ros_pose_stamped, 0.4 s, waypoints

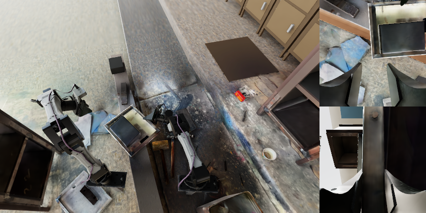R 444 87 283, 19 98 0, 0 0 -100, 33. L 349 391 558, 54 -61 -58, -74 -67 1, 42. Camera -157 -48 1362, 56 2 -83, 5 -100 0
right_pose: {position: {x: 0.4442, y: 0.0872, z: 0.2833}, orientation: {x: -0.704, y: 0.067, z: -0.070, w: 0.704}}
right_gripper: {position: 0.0328}
left_pose: {position: {x: 0.3491, y: 0.3915, z: 0.5576}, orientation: {x: 0.813, y: -0.358, z: 0.418, w: 0.191}}
left_gripper: {position: 0.0422}

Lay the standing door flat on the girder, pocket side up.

right_pose: {position: {x: 0.4413, y: 0.0844, z: 0.2808}, orientation: {x: -0.710, y: 0.069, z: -0.051, w: 0.699}}
right_gripper: {position: 0.0555}
left_pose: {position: {x: 0.3490, y: 0.3907, z: 0.5573}, orientation: {x: 0.811, y: -0.356, z: 0.423, w: 0.191}}
